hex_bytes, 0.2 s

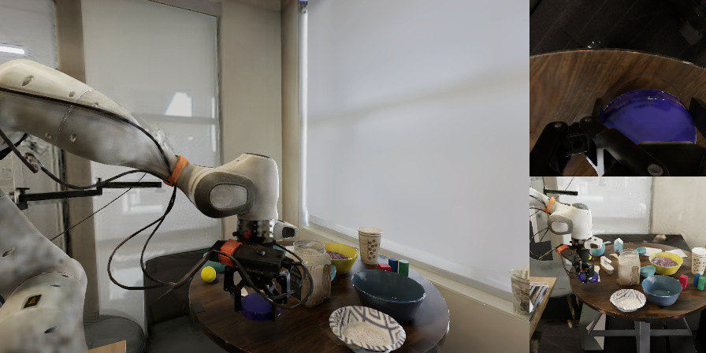R -20 335 539, -2 100 -1, -94 -1 35, 83. Camera 390, 0 6 100, 100 0 0

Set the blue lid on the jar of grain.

8078028068037FD80A843
